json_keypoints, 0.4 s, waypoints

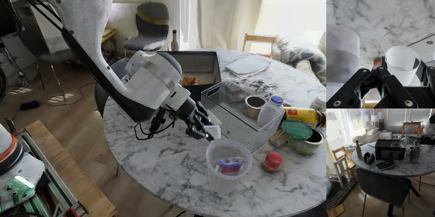R 501 -393 84, 30 -63 -71, 90 44 -1, 46. Camera 115 -583 577, 51 54 -67, 68 -73 -7
{"arm": {"points": [464.1, -316.6, 169.0, 471.1, -407.3, 84.0, 530.1, -378.2, 83.3]}}

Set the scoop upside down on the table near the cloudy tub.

{"arm": {"points": [459.9, -306.2, 138.8, 486.1, -387.7, 53.7, 508.7, -376.4, 53.6]}}
